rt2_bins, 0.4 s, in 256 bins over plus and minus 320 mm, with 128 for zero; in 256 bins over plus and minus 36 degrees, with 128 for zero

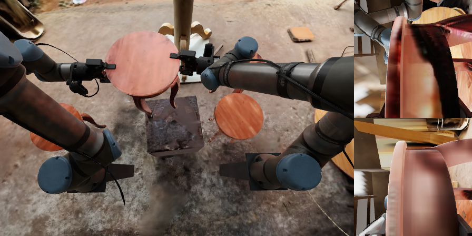R 456 23 820, 19 98 -2, 0 -2 -100, 74. L 406 249 819, -1 -100 -1, 0 1 -100, 74. Camera 16 6 1428, 29 -1 -96, -1 -100 0

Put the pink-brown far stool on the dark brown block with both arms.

0 120 122 128 130 128 126 156 121 122 128 128 128 128 156
